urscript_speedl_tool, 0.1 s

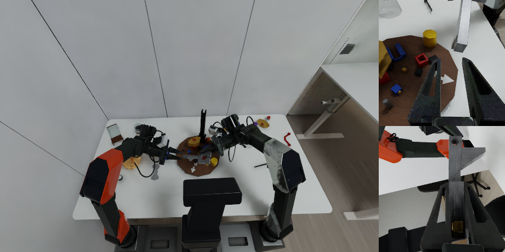R 41 632 342, -91 28 -30, 29 96 0, 14. L -57 668 351, 95 28 -12, -10 -7 -99, 21. Camera 831, -2 79 62, 100 2 0

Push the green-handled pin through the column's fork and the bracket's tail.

speedl(in_tool([-0.046, -0.118, -0.065, -0.10, 0.29, -0.30]), a=5) # right
rq_move(255) # right
speedl(in_tool([-0.042, -0.054, -0.051, 0.33, -0.24, -0.27]), a=5) # left
rq_move(194) # left
